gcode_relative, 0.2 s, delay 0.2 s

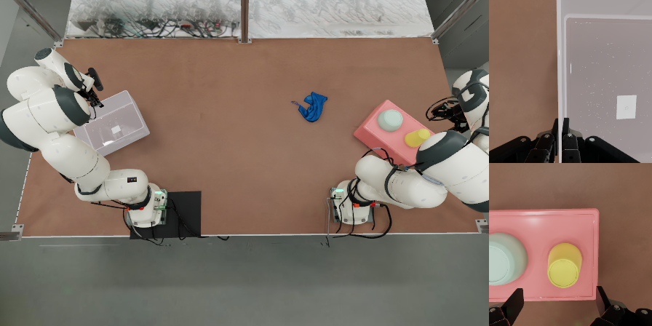R 264 -843 271, -4 2 -100, -69 -72 1, 84. L 465 766 128, -6 -6 -100, -88 -46 8, 7. Camera -165 30 1238, 27 -1 -96, -1 -100 0

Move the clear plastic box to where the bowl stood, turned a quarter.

T2 G91 G1 X-5.1 Y-28.3 Z0.6 A-0.1 B0.1 C8.0 S0.1
